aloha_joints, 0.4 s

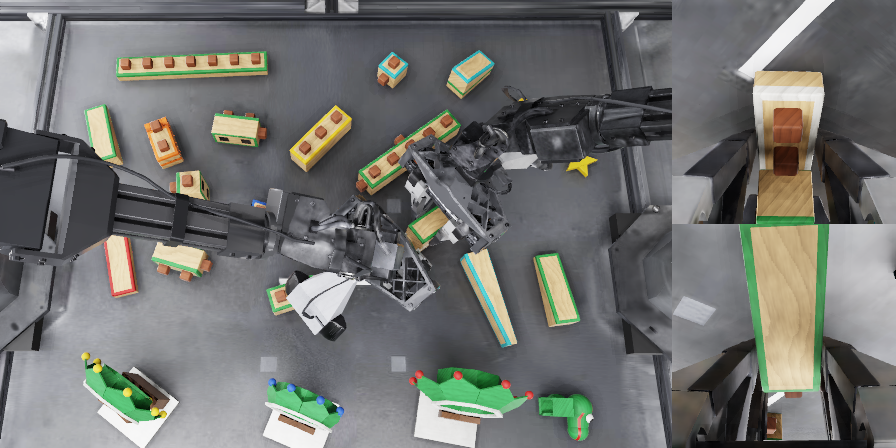R joints -23 7 38 28 38 100, 70 -124 38, -23 27 -93, -80 -60 2, 31. L joints -1 36 -6 20 43 128, 40 -86 18, 23 -31 -92, 78 63 -2, 31. Camera -156 -1 806, 29 0 -96, 0 -100 0
[-0.018, 0.636, -0.112, 0.351, 0.749, 2.225, 0.55, -0.394, 0.128, 0.664, 0.493, 0.657, 1.737, 0.55]

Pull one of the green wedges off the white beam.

[-0.025, 0.665, -0.091, 0.330, 0.769, 2.203, 0.00, -0.393, 0.107, 0.653, 0.502, 0.658, 1.751, 0.00]
